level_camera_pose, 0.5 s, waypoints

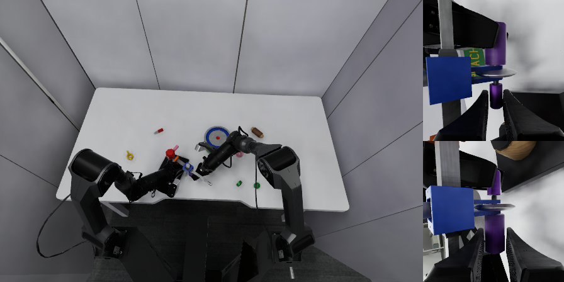R -41 876 335, -69 58 -42, 33 78 53, 21. L -103 873 366, 68 46 57, -30 88 -36, 13. Camera 936, 2 87 49, 100 -2 0
R490719334431558458533578553021 L474718342568546557470588464013

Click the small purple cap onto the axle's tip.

R490719334431558458533578553000 L476718340568546557470588464000
